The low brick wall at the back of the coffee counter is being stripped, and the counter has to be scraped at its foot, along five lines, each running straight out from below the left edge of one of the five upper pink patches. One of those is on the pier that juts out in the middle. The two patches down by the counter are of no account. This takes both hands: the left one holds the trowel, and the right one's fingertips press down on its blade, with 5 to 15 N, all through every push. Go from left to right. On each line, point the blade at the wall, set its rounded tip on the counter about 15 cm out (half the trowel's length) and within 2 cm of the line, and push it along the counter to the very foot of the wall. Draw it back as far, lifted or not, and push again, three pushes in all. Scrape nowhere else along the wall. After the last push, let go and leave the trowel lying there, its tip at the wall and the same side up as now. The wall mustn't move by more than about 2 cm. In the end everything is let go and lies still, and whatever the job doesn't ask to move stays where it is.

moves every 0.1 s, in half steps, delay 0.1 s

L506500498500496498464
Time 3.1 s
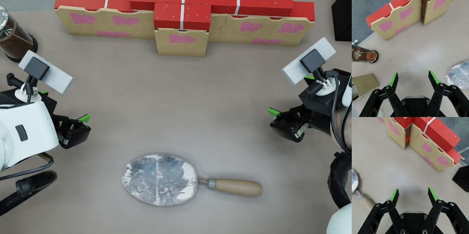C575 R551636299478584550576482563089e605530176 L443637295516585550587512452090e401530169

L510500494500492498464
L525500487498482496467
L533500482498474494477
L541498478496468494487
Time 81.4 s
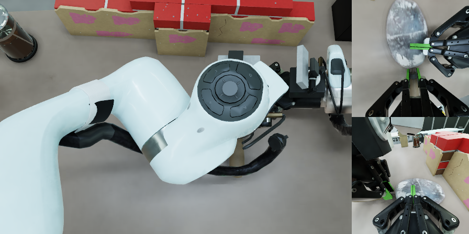C575 R530654309408537514515501599000e594540220 L530658290520597512598480495023e429550217

R503516514 L495498528
R504516510 L495498524
R504516506 L495498520
R504516504 L497498518
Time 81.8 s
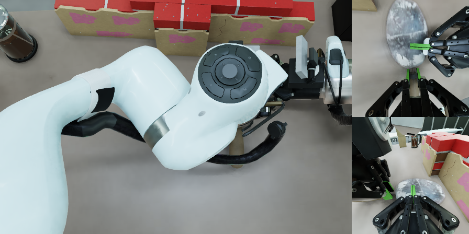C575 R530654314408537514515501599000e593542222 L530658295520597512598480495023e430552219

R504516504 L497500518
R504516504 L495500518
R504516498 L495500514
R502514492 L495498512
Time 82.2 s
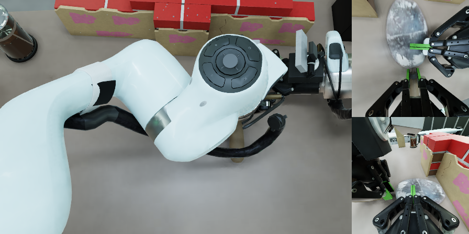C575 R530654316408537514515501599000e593543224 L530658298520597512598480495023e430553220

R503514488 L496498510
R503514488 L496498510
R503514488 L496498510
R503514488 L496498510
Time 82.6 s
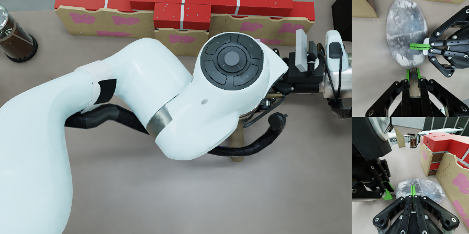C575 R530654317408537514515501599000e593543224 L530658298520597512598481495023e430553220

R503514488 L496498510
R503514488 L496498510
R503514488 L496498510
R503514488 L496498510
R503504476 L493498488
R502494464 L492498466
R499492442 L489498439
R497492438 L485500427
R499496442 L485506433
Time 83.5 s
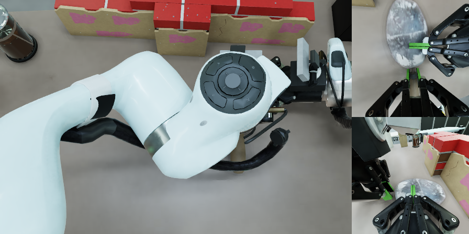C575 R530653309408538513514502599000e594540219 L530657290520597513598481495023e429549216

R499498440 L485508435
R495498432 L487506433
R495498426 L485504429
R495498428 L485504433
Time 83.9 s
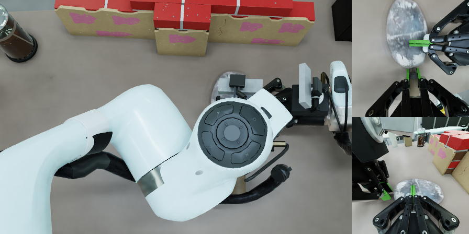C575 R529653296408538513514502599000e597536211 L529657276520597512598480495023e428544209

R497500428 L485506441
R495504426 L487506441
R498502454 L488506463
R500504468 L487504473
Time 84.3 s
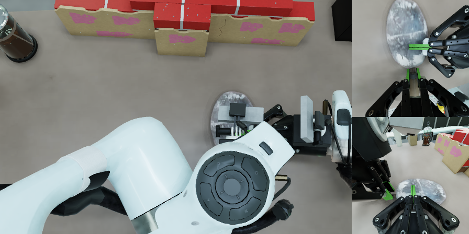C575 R528653282408538513514502599000e599533203 L529657264520597512598480495023e426540202

R498512468 L489506477
R498518468 L489506479
R501516482 L492500494
R502516498 L494498508
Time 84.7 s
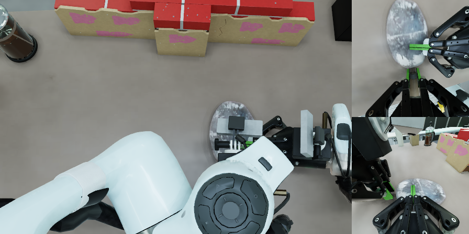C575 R528654278408537513515501599000e599532201 L528657259520597512598481495023e426539200

R504516502 L493498512
R504516508 L495498518
R505516512 L497500524
R507516516 L497500528
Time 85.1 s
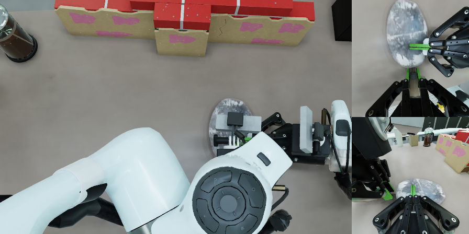C575 R528654280408537514515501599000e599533202 L528657262520597512598480495023e426539201

R507516518 L497498530
R505514518 L497498530
R505516516 L497498530
R505516516 L497500528
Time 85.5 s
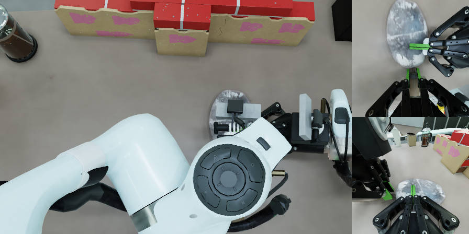C575 R528654286408537514515501599000e598534206 L528657267520597512598480495023e427541204

R505516516 L497500530
R505514516 L497498530
R505514516 L497498530
R505514516 L497498530
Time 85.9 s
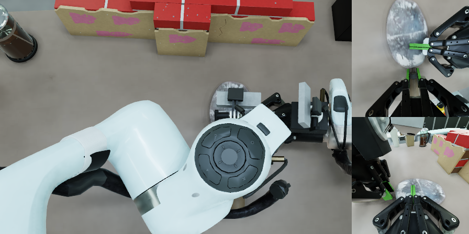C575 R528654291408537514515501599000e597535209 L529657272520597512598480495023e427543207

R505516516 L495500530
R505516516 L495500530
R505514516 L495498530
R505514516 L497498530
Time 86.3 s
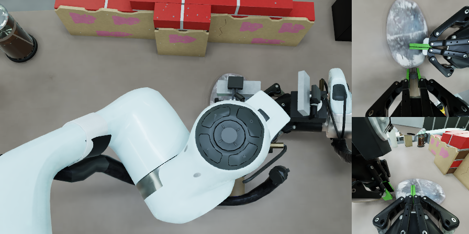C575 R529654297408537514515501599000e596536212 L529658278520597512598480495023e428544209

R505514516 L497498530
R505516516 L497500530
R505516516 L495500530
R505516516 L495498530
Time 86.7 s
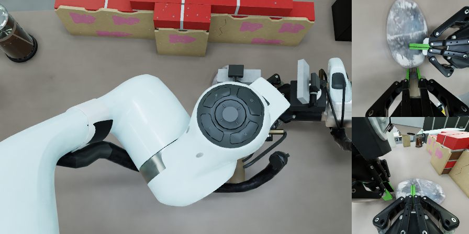C575 R529654302408537514515501599000e595538216 L529658283520597512598480495023e429546212

R505514516 L495498530
R505514516 L495498530
R505516516 L497500530
R505516516 L495500530
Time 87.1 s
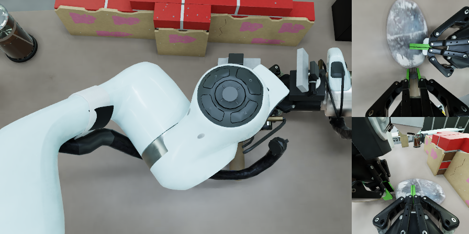C575 R529654307408537514515501599000e595540219 L530657289520597512598480495023e430549215

R505516516 L495500530
R505514514 L495498528
R506514510 L495498524
R504516506 L495498520
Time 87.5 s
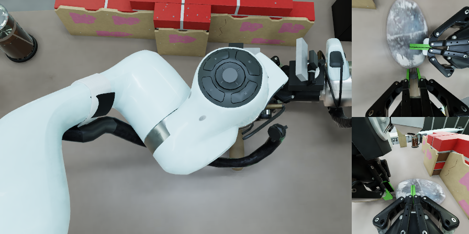C575 R530654313408537514515501599000e594541222 L530658294520597512598480495023e431551217

R504516504 L495500518
R504516504 L495500518
R504516504 L495498518
R504516498 L493498514
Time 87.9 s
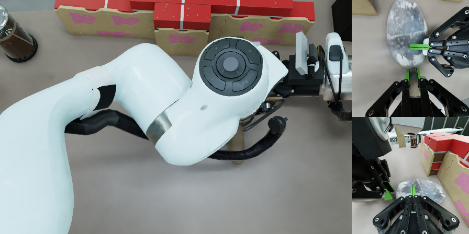C575 R530654316408537514515501599000e594542223 L530658297520597512598480495023e431552219

R502516492 L493498512
R503516488 L494500508
R503516488 L494500508
R503516488 L494500508
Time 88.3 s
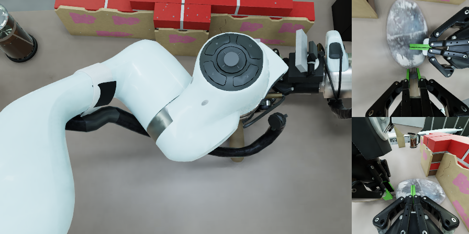C575 R530654316408537514515501599000e594542224 L530657298520597512598481495023e431552219

R503516488 L494500508
R503516488 L494500508
R503516488 L494500508
R503516488 L494500508
R503516488 L494500508
R503504476 L493500488
R502494464 L492498468
R501492444 L489498439
R497492438 L485500427
R497496444 L485506431
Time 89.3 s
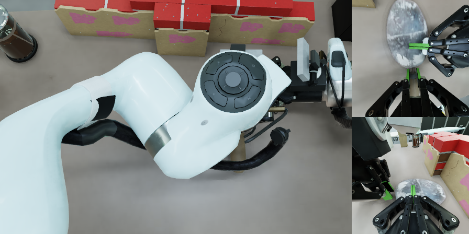C575 R530653309408538513514502599000e595540219 L530656290520597513598481495023e430549215

R497498440 L485508435
R497498432 L485506433
R498500424 L485506429
R497498426 L485504433
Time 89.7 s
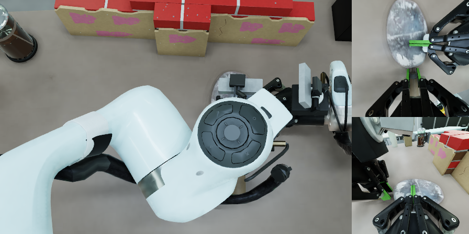C575 R529653296408538513514502599000e597536211 L529656276520597512598480495023e428544208

R495500428 L487506441
R495502426 L485506441
R498502454 L488506463
R500506468 L487506473
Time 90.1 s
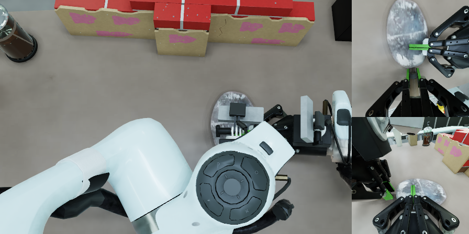C575 R528653282408538513514502599000e599533203 L529656264520597512598480495023e427540201

R498512468 L489506477
R497518470 L489506479
R499516484 L492500494
R502514500 L494498508
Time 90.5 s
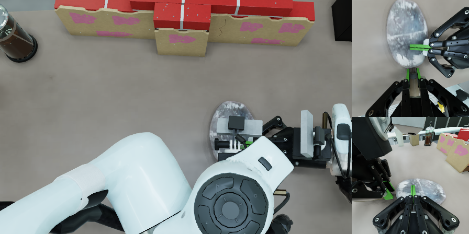C575 R528654278408537513515501599000e599532201 L528657260520597512598481495023e426539199

R504516500 L496498510
R506516506 L497498518
R505516514 L497500524
R505516518 L497500530
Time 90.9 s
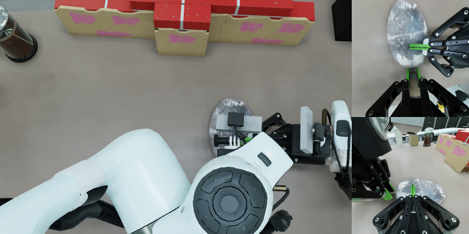C575 R528654280408537514515501599000e599533202 L528657262520597512598480495023e426539200

R505516516 L497498528
R505514516 L497498528
R505514516 L497498528
R505516518 L497500530
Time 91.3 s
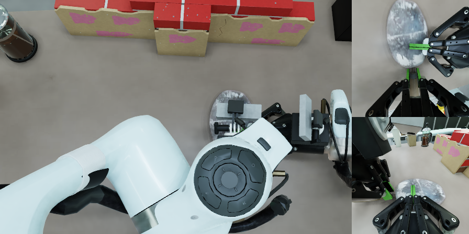C575 R528654286408537514515501599000e598534206 L528657267520597512598480495023e427541203

R505516516 L497500530
R505514516 L497498530
R505514516 L495498530
R505514516 L495498530
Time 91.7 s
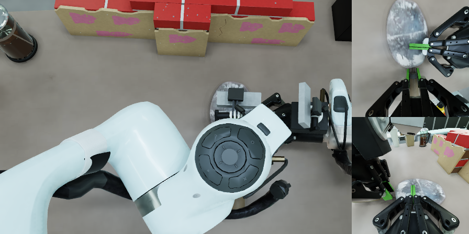C575 R528654291408537514515501599000e597535209 L529657272520597512598480495023e428543206

R505516516 L495500530
R505516516 L497500530
R505514516 L497498530
R505514516 L497498530
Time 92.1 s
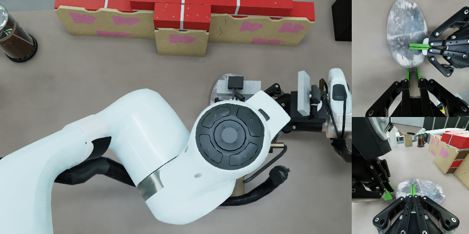C575 R529654297408537514515501599000e596536213 L529657278520597512598480495023e429544209

R505514516 L495498530
R505516516 L495500530
R505516516 L495500530
R505516516 L495498530
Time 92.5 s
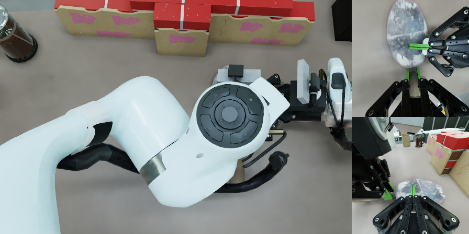C575 R529654302408537514515501599000e596538216 L529657283520597512598480495023e430546211

R505514516 L495498530
R505514516 L495498530
R505516516 L497500530
R505516516 L497500530
